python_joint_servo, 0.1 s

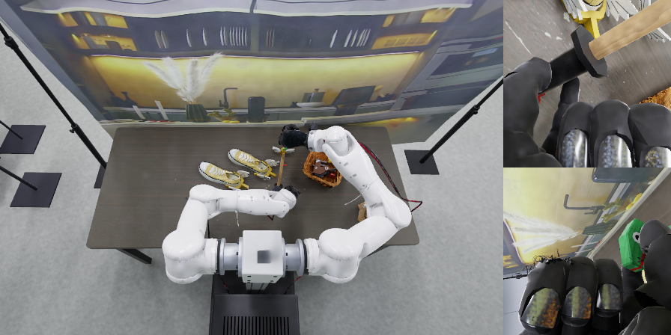R joints -36 -34 44 -102 -117 -40 -37, 525 -127 367, 61 1 -79, -7 -99 -7, 8, tips 14 -148 196, 10 -158 188, 2 -128 109, 15 -127 98, 24 -125 89. L joints 37 -89 5 -87 83 -31 -59, 372 -110 95, 38 62 -69, 47 -77 -43, 17, tips -9 146 188, -4 165 183, -18 123 105, -6 123 92, 0 126 80. Camera -151 42 1347, 47 -2 -88, 0 -100 2
right.servo_j([-0.628, -0.600, 0.765, -1.781, -2.041, -0.692, -0.637])
right.gripper.move(0.008)
right.move_thumb(0.014, -0.148, 0.196)
right.move_index(0.010, -0.158, 0.188)
right.move_middle(0.002, -0.128, 0.109)
right.move_ring(0.015, -0.127, 0.098)
right.move_little(0.024, -0.125, 0.089)
left.servo_j([0.647, -1.547, 0.085, -1.526, 1.454, -0.537, -1.035])
left.gripper.move(0.017)
left.move_thumb(-0.009, 0.146, 0.188)
left.move_index(-0.004, 0.165, 0.183)
left.move_middle(-0.018, 0.123, 0.105)
left.move_ring(-0.006, 0.123, 0.092)
left.move_little(0.000, 0.126, 0.080)

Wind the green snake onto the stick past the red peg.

right.servo_j([-0.652, -0.582, 0.767, -1.805, -2.036, -0.679, -0.625])
right.gripper.move(0.000)
left.gripper.move(0.000)
